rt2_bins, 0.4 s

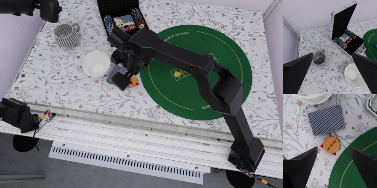R 244 37 59, 10 20 -98, 87 -49 -1, 70. L 340 321 275, 74 -18 -64, -24 -97 0, 86. Camera -112 -67 694, 40 7 -91, 16 -99 -1

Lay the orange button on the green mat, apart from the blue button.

0 127 128 127 128 128 128 48 128 128 128 128 128 128 0
